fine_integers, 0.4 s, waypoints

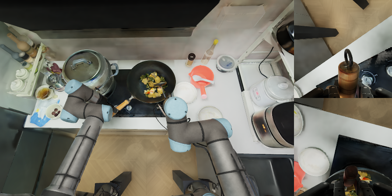R 505 -113 256, 35 -3 -94, -18 98 -10, 22. L 508 196 153, -16 -49 -86, 55 67 -49, 33. Camera 268 -17 1007, 35 2 -94, -3 -100 -4
50511,-11332,25604,-2806,27753,-911,2210,50840,19649,15335,-9479,-28719,8411,3319

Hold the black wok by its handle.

51298,-8589,16197,-2319,24673,646,14,50856,19646,15347,-9481,-28731,8411,20
